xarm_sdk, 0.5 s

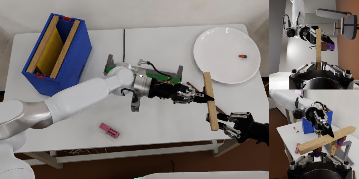R 347 -217 305, 44 74 -51, 86 -51 0, 19. L 396 -214 341, -25 -97 1, -1 -1 -100, 14. Camera 108 26 1081, 40 -1 -91, -2 -100 0
right.set_servo_cartesian([346.9, -217.1, 305.3, -179.9, -59.4, 59.0])
right.set_gripper_position(182)
left.set_servo_cartesian([395.7, -213.5, 340.9, -89.5, -0.6, 165.5])
left.set_gripper_position(131)

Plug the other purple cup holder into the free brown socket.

right.set_servo_cartesian([348.3, -216.7, 308.6, -180.4, -59.9, 59.6])
right.set_gripper_position(0)
left.set_servo_cartesian([395.8, -213.5, 340.0, -89.8, -0.6, 165.6])
left.set_gripper_position(0)
